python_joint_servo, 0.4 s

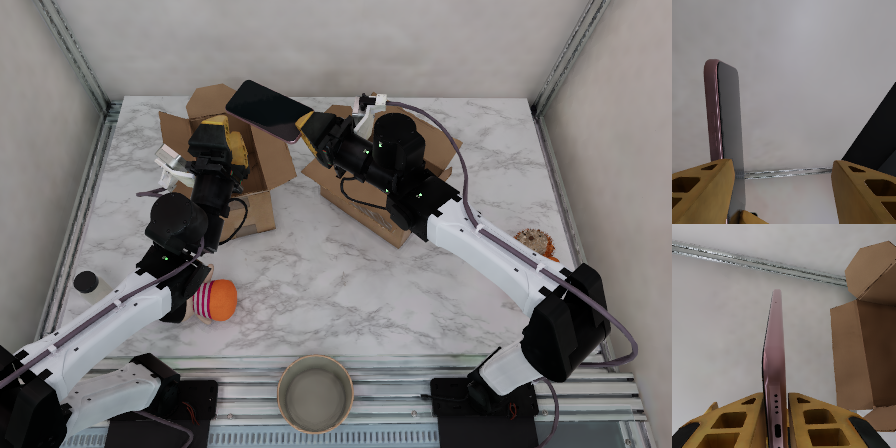R joints 40 88 74 10 -15 76, 365 37 367, 61 79 -7, 14 -20 -97, 9. L joints -32 63 40 38 -22 -92, 342 153 385, 95 -18 25, -21 21 95, 49. Camera -157 6 973, 49 -3 -87, -1 -100 3
right.servo_j([0.691, 1.533, 1.285, 0.171, -0.256, 1.327])
right.gripper.move(0.009)
left.servo_j([-0.561, 1.099, 0.705, 0.669, -0.379, -1.610])
left.gripper.move(0.049)

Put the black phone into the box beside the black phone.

right.servo_j([0.691, 1.527, 1.301, 0.188, -0.265, 1.329])
right.gripper.move(0.000)
left.servo_j([-0.563, 1.112, 0.672, 0.663, -0.370, -1.599])
left.gripper.move(0.048)
